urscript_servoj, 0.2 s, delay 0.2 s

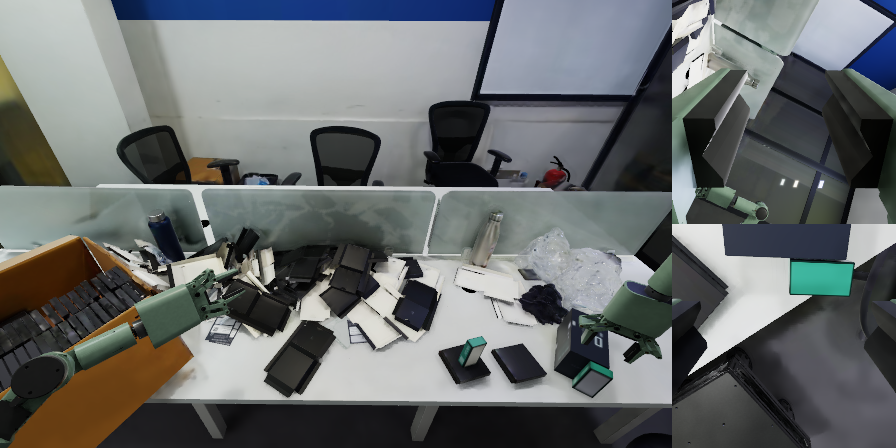R joints 109 -35 -84 -83 62 109 42, 498 -645 176, 0 0 -100, -56 -83 0, 69. L joints 91 86 -85 -112 -63 30 -72, 584 242 305, 69 -72 -8, 38 27 89, 35. Torso joints 666. Base. Camera 99 -1 821, 82 0 -58, 1 -100 0
servoj([1.9073, -0.6133, -1.4627, -1.4467, 1.0899, 1.9017, 0.7315]) # right
rq_move(22) # right
servoj([1.5951, 1.4977, -1.4902, -1.9619, -1.1000, 0.5286, -1.2501]) # left
rq_move(138) # left
set_torso([0.666])
set_base([0.000, 0.000, 0.0000])

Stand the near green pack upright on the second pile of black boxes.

servoj([1.8656, -0.6097, -1.4257, -1.4159, 1.0798, 1.8774, 0.6845]) # right
rq_move(17) # right
rq_move(133) # left
set_base([0.000, 0.000, -0.0021])
